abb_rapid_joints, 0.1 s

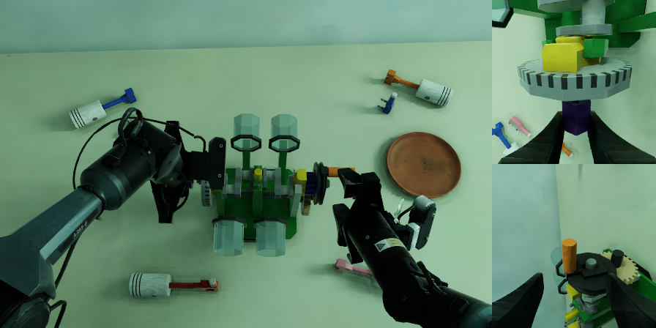R joints 45 79 -23 57 -30 60, 302 -144 163, 86 22 -47, -49 2 -87, 67. L joints -29 104 -72 8 52 60, 347 134 128, 24 -1 -97, -97 6 -24, 25. Camera 18 12 855, 44 0 -90, -2 -100 -1
T_ROB_R: MoveAbsJ [44.6,79.0,-23.2,57.2,-29.7,59.8], vmax, fine, tool0;
T_ROB_R: g_MoveTo 66.5;
T_ROB_L: MoveAbsJ [-28.6,103.6,-72.1,8.0,52.2,60.1], vmax, fine, tool0;
T_ROB_L: g_MoveTo 25.5;

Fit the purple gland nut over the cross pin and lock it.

T_ROB_R: MoveAbsJ [39.4,75.5,-23.4,55.6,-23.4,56.7], vmax, fine, tool0;
T_ROB_R: g_MoveTo 31.6;
T_ROB_L: g_MoveTo 0.0;
